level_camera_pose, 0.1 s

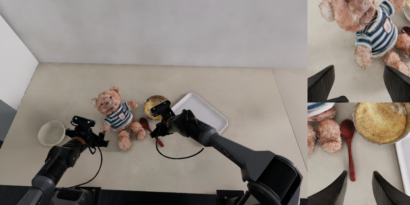R 34 722 292, -24 92 31, 86 5 51, 33. L -248 709 268, 10 76 64, 96 11 -27, 66. Camera 868, -1 87 49, 100 1 0
R508680323476592531586505551033 L438677317510576564596511473066

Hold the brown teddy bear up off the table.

R505684323480594528585503553032 L439679318510580559595510471066
